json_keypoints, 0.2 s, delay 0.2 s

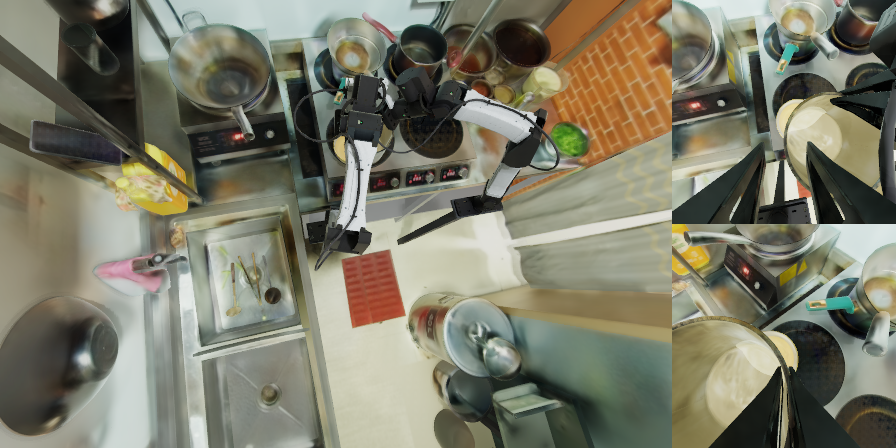R 311 129 576, 43 51 -74, 77 -63 1, 8. L 252 236 639, 60 -10 -79, -16 -99 0, 44. Camera -185 423 1288, 21 -13 -97, -19 -98 9
{"right": {"points": [259.2, 66.9, 665.3, 300.3, 137.5, 576.2, 322.0, 119.7, 576.6]}, "left": {"points": [180.1, 248.2, 734.4, 247.3, 204.6, 639.5, 257.5, 267.5, 639.2]}}

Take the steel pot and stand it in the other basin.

{"right": {"points": [259.0, 66.3, 666.1, 303.1, 133.8, 576.7, 318.6, 121.1, 577.0]}, "left": {"points": [181.3, 248.3, 733.1, 247.5, 204.1, 637.6, 258.0, 267.9, 637.2]}}
